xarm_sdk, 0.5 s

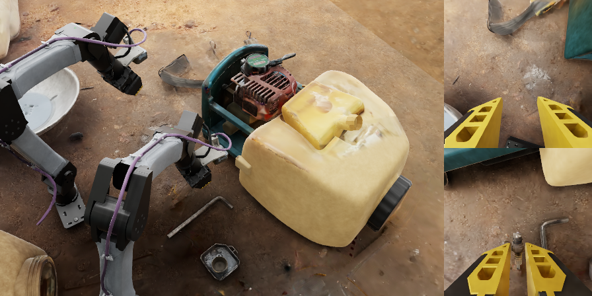R 348 41 61, 32 1 -95, 4 -100 1, 17. L 288 345 198, 38 15 -91, 34 -94 -1, 47. Camera 97 -489 986, 31 51 -80, 86 -52 0
right.set_servo_cartesian([347.6, 41.5, 60.8, 179.6, -18.4, 2.5])
right.set_gripper_position(160)
left.set_servo_cartesian([287.5, 344.7, 198.3, -179.6, -24.1, 19.9])
left.set_gripper_position(430)

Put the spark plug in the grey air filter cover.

right.set_servo_cartesian([332.1, -39.7, 88.9, 179.8, -19.2, -25.2])
right.set_gripper_position(0)
left.set_servo_cartesian([287.5, 344.7, 198.3, -179.7, -24.1, 19.9])
left.set_gripper_position(429)
